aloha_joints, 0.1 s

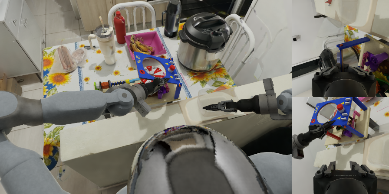R joints -65 -44 -19 119 127 -15 -55, 314 -291 314, 40 76 -52, 17 -61 -77, 38. L joints 144 61 -90 -111 2 19 2, 495 -180 310, 45 -80 -40, 3 46 -89, 8. Camera 4 48 1019, 51 -13 -85, -25 -97 0
[2.505, 1.062, -1.573, -1.942, 0.042, 0.331, 0.038, 0.08, -1.130, -0.766, -0.334, 2.081, 2.208, -0.264, -0.957, 0.38]

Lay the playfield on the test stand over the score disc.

[2.631, 1.008, -1.567, -1.925, 0.083, 0.316, -0.147, 0.00, -1.130, -0.766, -0.334, 2.081, 2.208, -0.264, -0.957, 0.38]
